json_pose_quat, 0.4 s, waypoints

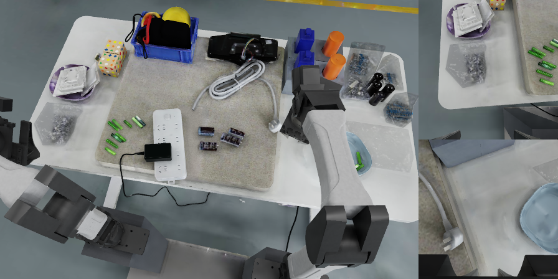R 337 -181 119, 36 -14 -92, -28 -96 3, 27. L 115 467 173, 56 -1 -83, 1 -100 1, 73. Camera -59 -45 873, 41 10 -91, 23 -97 0
{"right": {"position": [0.337, -0.181, 0.119], "rotation": [0.043, 0.971, -0.134, 0.192], "gripper": 0.027}, "left": {"position": [0.115, 0.467, 0.173], "rotation": [0.005, 0.955, 0.005, 0.295], "gripper": 0.073}}

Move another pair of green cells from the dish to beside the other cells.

{"right": {"position": [0.358, -0.322, 0.088], "rotation": [0.124, 0.907, -0.376, 0.141]}, "left": {"position": [0.116, 0.467, 0.173], "rotation": [0.006, 0.956, 0.006, 0.295]}}
